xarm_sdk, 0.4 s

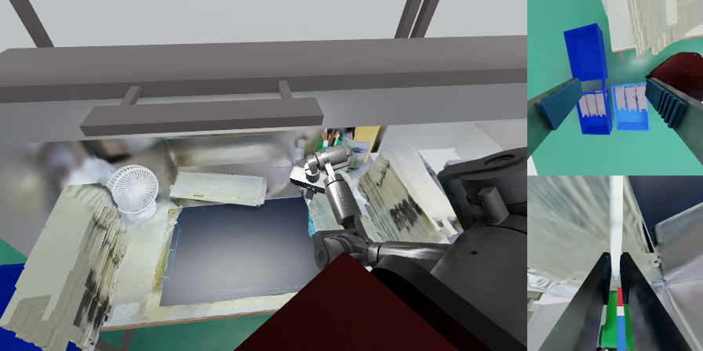R 416 -600 25, 23 -45 -86, 89 46 0, 10. L 404 375 337, 29 -3 -96, -64 -75 -17, 74. Base. Head -39 45. Camera 39 -48 739, 55 -45 -71, -63 -78 0
right.set_servo_cartesian([416.3, -599.7, 25.4, -180.0, 30.3, 117.4])
right.set_gripper_position(112)
left.set_servo_cartesian([404.4, 375.0, 337.0, -169.9, -13.7, -42.9])
left.set_gripper_position(850)
base.move(0.0, 0.0, 0.0)
head.move(-38.9, 45.0)

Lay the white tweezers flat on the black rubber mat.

right.set_servo_cartesian([393.4, -527.2, 46.0, -180.3, 30.3, 120.1])
right.set_gripper_position(0)
left.set_servo_cartesian([404.4, 375.0, 337.2, -169.9, -13.7, -42.9])
head.move(-38.9, 44.9)
